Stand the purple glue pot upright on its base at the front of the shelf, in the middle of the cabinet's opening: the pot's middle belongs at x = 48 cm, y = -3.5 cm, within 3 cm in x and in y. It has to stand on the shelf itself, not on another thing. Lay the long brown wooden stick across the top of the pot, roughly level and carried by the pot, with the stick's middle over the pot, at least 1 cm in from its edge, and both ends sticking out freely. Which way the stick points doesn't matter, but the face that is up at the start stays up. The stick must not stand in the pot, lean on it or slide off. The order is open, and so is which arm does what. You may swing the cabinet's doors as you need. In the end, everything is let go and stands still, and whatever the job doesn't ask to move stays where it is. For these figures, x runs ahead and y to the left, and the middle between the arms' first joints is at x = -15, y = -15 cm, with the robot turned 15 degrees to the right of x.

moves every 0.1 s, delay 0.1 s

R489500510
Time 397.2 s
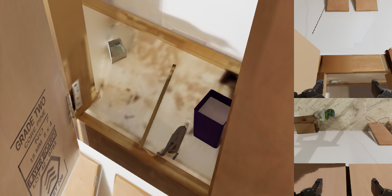C550 R593670258527588539418499558087 L394664360547552572417497556087

R478501520499499500500
R460501537498498500493
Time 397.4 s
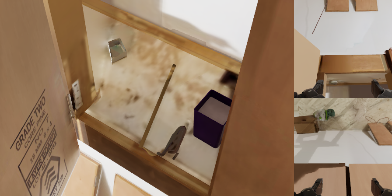C550 R592670259527588539418499558087 L394664360547552572417497556087

R446501549498497500493
R435501560498497500489
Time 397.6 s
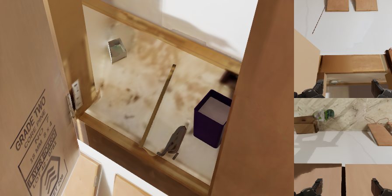C550 R587670263526589538418500557087 L394664360547552572417497556087

R428502566497497501489
R424502569497496501489
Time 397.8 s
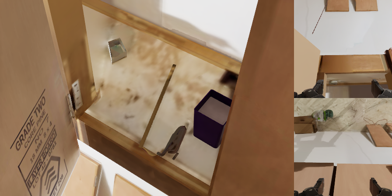C550 R579671271526589538417500556080 L394664360547552572417497556087

R422502571497496501491
R420502571497496500489
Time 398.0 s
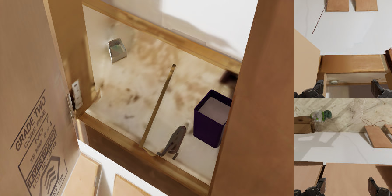C550 R570671279524590537416500555076 L394664360547552572417497556087

R420502571498496500491
R419502571498496500489
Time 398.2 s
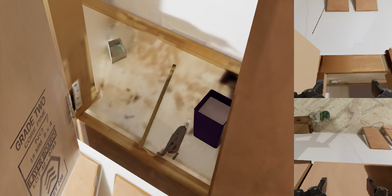C550 R561671288524590536415501553072 L394664360547552572417497556087

R419501571498496500491
R419502571498496500489
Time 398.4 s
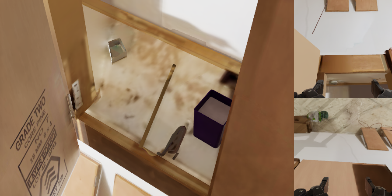C550 R551671297523591535415501552067 L394664360547552572417497556087

R419502571497496500491
R420502572497496500489
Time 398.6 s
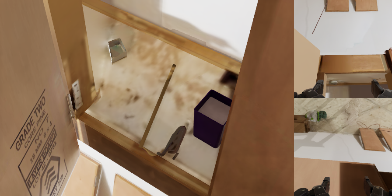C550 R541672305523591535414502550063 L394664360547552572417497556087

R422503572497496500491
R425503575497496500489
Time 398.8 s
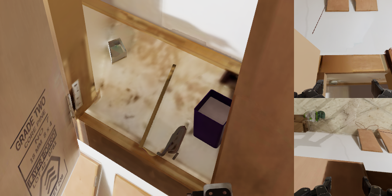C550 R532672314522591534413503549058 L394664360547552572417497556087

R429503576497496501491
R436504580496495501490
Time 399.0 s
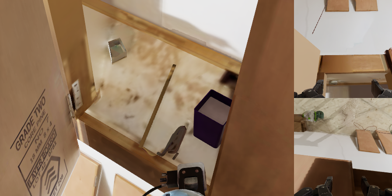C550 R523672323521592533412503548054 L394664360547552572417497556087

R443504583496495502491
R452505588496494503490
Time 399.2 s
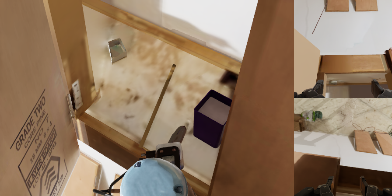C550 R516673332520593532411504546049 L394664360547552572417497556087

R459505592496494503492
R467506597495493504489
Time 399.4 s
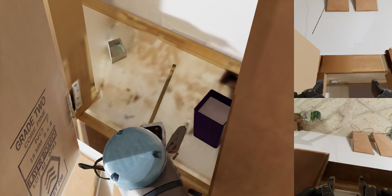C550 R510673343518593531410503543045 L394664360547552572417497556087

R472507600495493504491
R477510599495492504488
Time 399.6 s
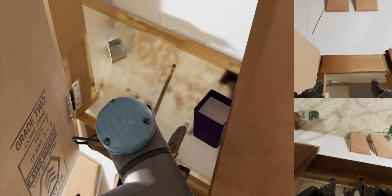C550 R506674354516594529409503541041 L394664360547552572417497556087

R481514598495492505490
R486518583496493504490
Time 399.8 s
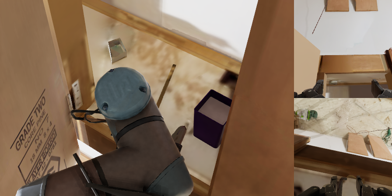C550 R503675367513595528407502538036 L394664360547552572417497556087

R490521568497494503492
R494518546498496502495
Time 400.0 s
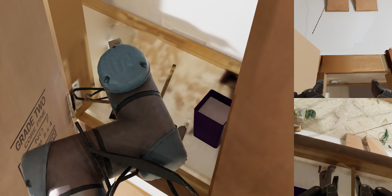C550 R501677377511596527406501535031 L394664360547552572417497556087

R497513528499497501500
R499507515
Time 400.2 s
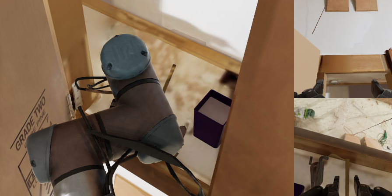C550 R500679382510596526406500533028 L394664360547552572417497556087

R500504508
R500502504
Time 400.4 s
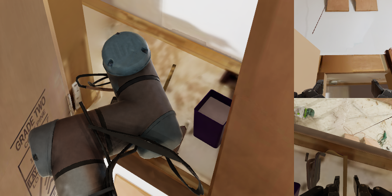C550 R500680383509596526406500533028 L394664360547552572417497556087

R500501502
hold
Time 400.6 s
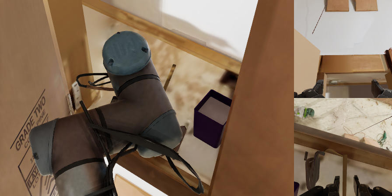C550 R500680383509596526405500532028 L394664360547552572417497556087

hold
hold
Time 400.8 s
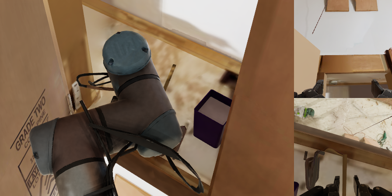C550 R500680384509596526405500532028 L394664360547552572417497556087

hold
R501506499
R502513498
R503517498
R503517497
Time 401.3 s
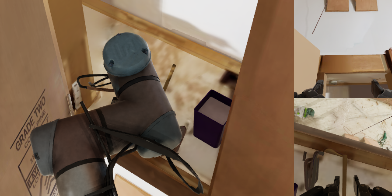C550 R500682384509596526405501532028 L394664360547552572417497556087

R502515498
R501513498
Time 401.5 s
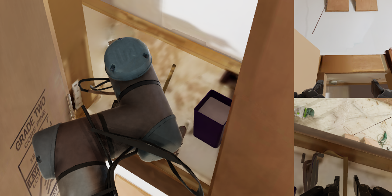C550 R501685383509596526405500532028 L394664360547552572417497556087

R501508499
R501505499
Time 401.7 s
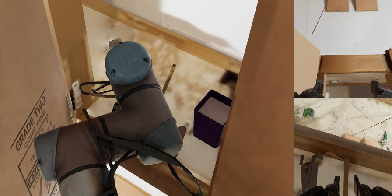C550 R501686383509596526405500532028 L394664360547552572417497556087

R501503499
R501503499
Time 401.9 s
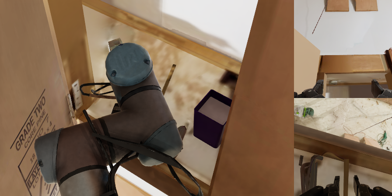C550 R501686383509596526405500532028 L394664360547552572417497556087

R501502499
R500502499
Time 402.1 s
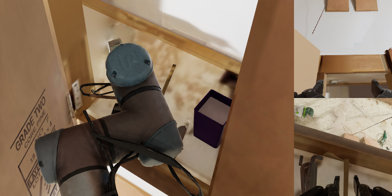C550 R501686383509596526405500532028 L394664360547552572417497556087

R500502499
R500502499
R500502498499500500472
R500502498499500500472
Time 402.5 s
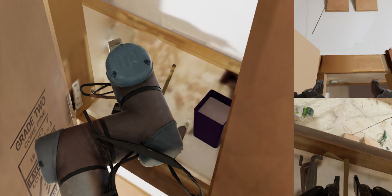C550 R501686383509596526405500532028 L394664360547552572417497556087

R500502498499500500472
R500502498
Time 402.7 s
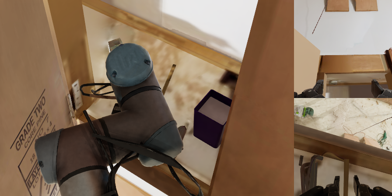C550 R501686383509596526405500532018 L394664360547552572417497556087

R501503498499500500482
R501503499499500500492
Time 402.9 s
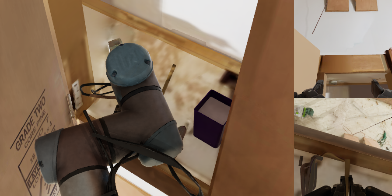C550 R501686383509596526405500532008 L394664360547552572417497556087

R501503499500500500492
R501503499500500500492
R501503499
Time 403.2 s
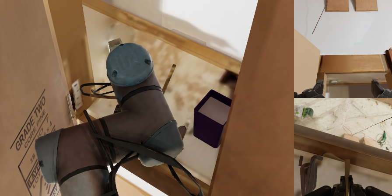C550 R501686383509596526405500532008 L394664360547552572417497556087

R501503498
R501503498
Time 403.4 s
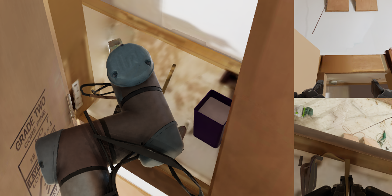C550 R501686383508596527405499532008 L394664360547552572417497556087

R495494492
R489486485
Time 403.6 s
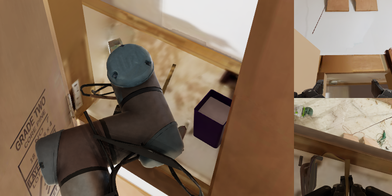C550 R501686383508596527405499532008 L394664360547552572417497556087

R475485468
R461484453
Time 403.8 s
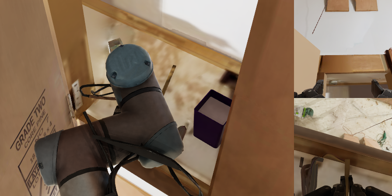C550 R499685381509596526405500532008 L394664360547552572417497556087

R458491448
R458498448
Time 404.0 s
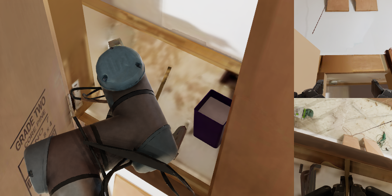C550 R495683375509596526405500532008 L394664360547552572417497556087

R469506462
R479511474
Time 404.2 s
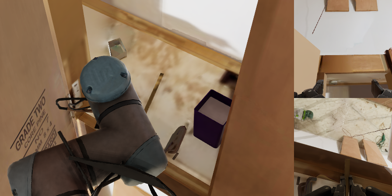C550 R490683370509596526405500532008 L394664360547552572417497556087

R488510485
R494508492
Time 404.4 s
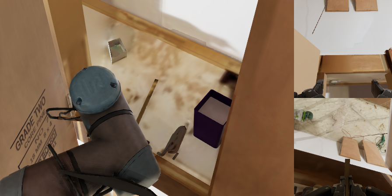C550 R488685367509596526405500532008 L394664360547552572417497556087

R497504496
R498502498
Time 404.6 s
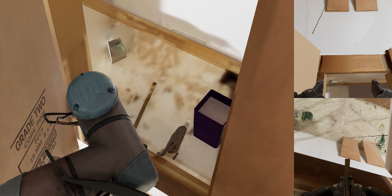C550 R487686366509596526405500532008 L394664360547552572417497556087

R499500498
hold
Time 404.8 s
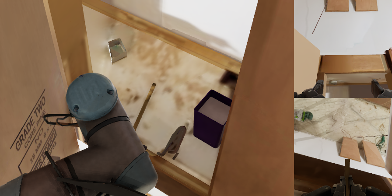C550 R487686366509596526405500532008 L394664360547552572417497556087

hold
hold
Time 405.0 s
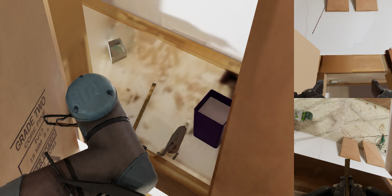C550 R487686366509596526405500532008 L394664360547552572417497556087

hold
hold
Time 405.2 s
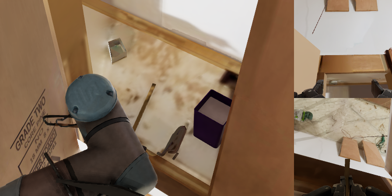C550 R487686366509596526405500532008 L394664360547552572417497556087

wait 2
R500500501499501500520
R500499501499501500520
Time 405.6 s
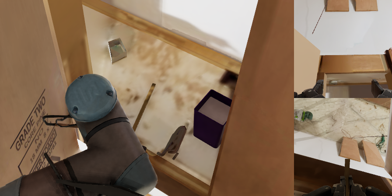C550 R487686366509596526405500532008 L394664360547552572417497556087

R500499501499501500520
R500501501500500500520
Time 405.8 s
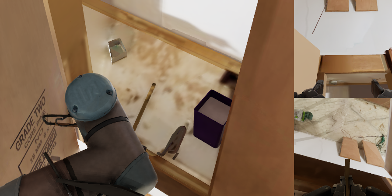C550 R487685366509596526406500533013 L394664360547552572417497556087

R502488501501500499540
R505475501502501499525
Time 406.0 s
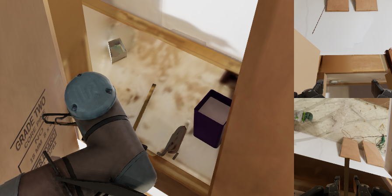C550 R487685366509596526406500533028 L394664360547552572417497556087

R522459504508505496540
R538448507514508494540
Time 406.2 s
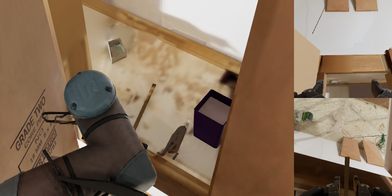C550 R487682366510596527406500533038 L394664360547552572417497556087

R557442511520512491540
R571439513526515488536
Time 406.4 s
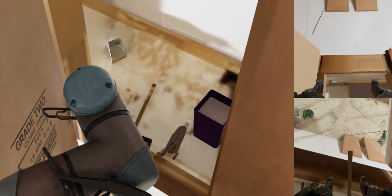C550 R492676367514594532407501537061 L394664360547552572417497556087

R581442515528517486526
R587445516530518484520
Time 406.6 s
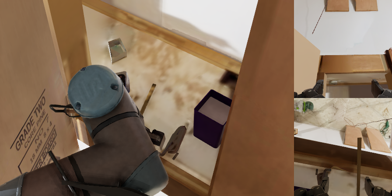C550 R501669369521589541410501543074 L394664360547552572417497556087

R589453517529518483514
R589461517528517483500
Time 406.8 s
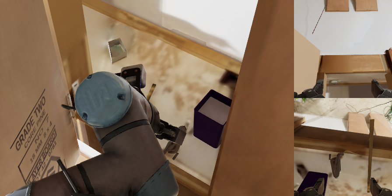C550 R511663372530581550413501550087 L394664360547552572417497556087

R578474516523514486500
R567485514519511489500
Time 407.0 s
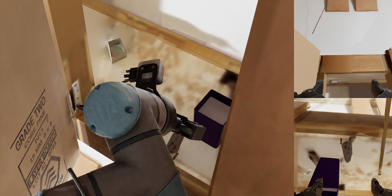C550 R522658374539573556417501556087 L394664360547552572417497556087

R547493509513507493500
R530497505508505495500
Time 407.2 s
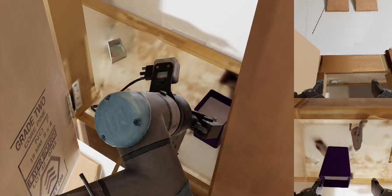C550 R529657376544567559420501559087 L394664360547552572417497556087

R517498502504503497500
R509499500
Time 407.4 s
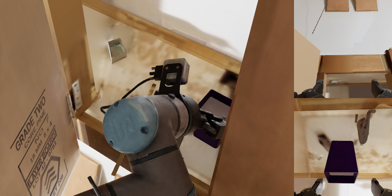C550 R532657377547565560421500561087 L394664360547552572417497556087

R504499499
R502499499
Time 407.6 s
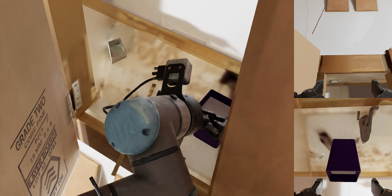C550 R533657377547564560421501561087 L394664360547552572417497556087

hold
hold
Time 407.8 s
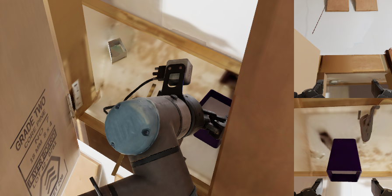C550 R533657377548564560421501562087 L394664360547552572417497556087

hold
hold
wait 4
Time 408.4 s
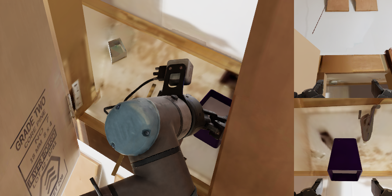C550 R533656376548564560421501562087 L394664360547552572417497556087

R506508506
R513515512
R517522517
R520528521
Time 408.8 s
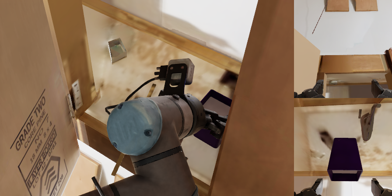C550 R535658378548564561421500562087 L394664360547552572417497556087

R519529521
R518529521
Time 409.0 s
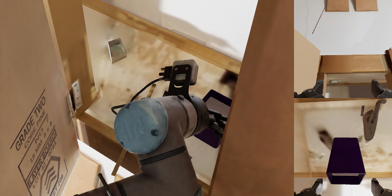C550 R537661380548564561421500562087 L394664360547552572417497556087

R514523516
R509516511
